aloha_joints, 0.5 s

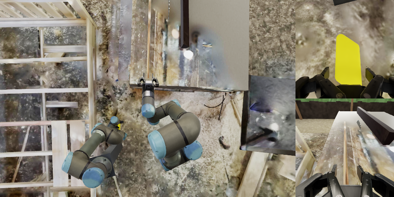R joints 100 -65 140 -216 -111 -162, 522 -171 98, 77 -23 -59, -29 -96 -1, 52. L joints 48 65 26 -174 -93 -24, 255 239 -879, -13 6 -99, 30 96 2, 88. Camera 293 -75 1390, 6 -4 -100, -26 -97 2
[0.832, 1.136, 0.457, -3.043, -1.629, -0.427, 1.00, 1.753, -1.127, 2.435, -3.769, -1.941, -2.833, 0.60]

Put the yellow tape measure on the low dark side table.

[0.836, 1.192, 0.349, -2.983, -1.633, -0.423, 0.52, 1.756, -1.126, 2.434, -3.768, -1.943, -2.830, 0.60]
